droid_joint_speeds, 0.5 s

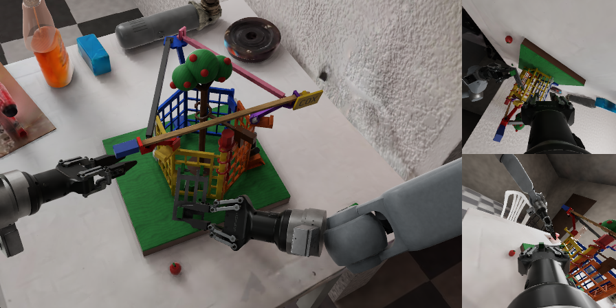R joints -7 48 -86 105 23 3 33, 441 56 104, 61 76 -25, 72 -39 58, 18. L joints 32 -43 20 -64 122 -14 -57, 570 123 118, 26 -91 -32, 82 38 -42, 36. Camera 66 184 845, 51 -28 -81, -38 -92 8

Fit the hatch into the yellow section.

[-0.14, 0.12, -0.04, -0.23, -0.58, -0.28, 0.29, 1.00, 0.00, 0.00, 0.00, 0.01, 0.00, 0.00, 0.00, 0.64]
